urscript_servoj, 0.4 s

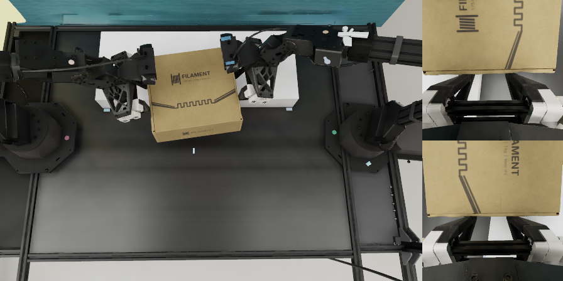R joints -16 -8 29 18 49 -38, 95 -93 146, -8 43 -90, 99 14 -2, 56. L joints 12 -19 42 -2 41 6, 64 135 148, 6 -43 -90, -99 -13 0, 56. Camera -232 -14 863, 25 -1 -97, -1 -100 1
servoj([-0.2814, -0.1457, 0.5046, 0.3134, 0.8608, -0.6700]) # right
rq_move(0) # right
servoj([0.2106, -0.3243, 0.7256, -0.0329, 0.7123, 0.1048]) # left
rq_move(0) # left

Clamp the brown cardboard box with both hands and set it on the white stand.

servoj([-0.4069, -0.1152, 0.4138, 0.3786, 0.8579, -0.7549]) # right
servoj([0.4618, -0.2415, 0.6010, -0.2900, 0.7200, 0.5747]) # left
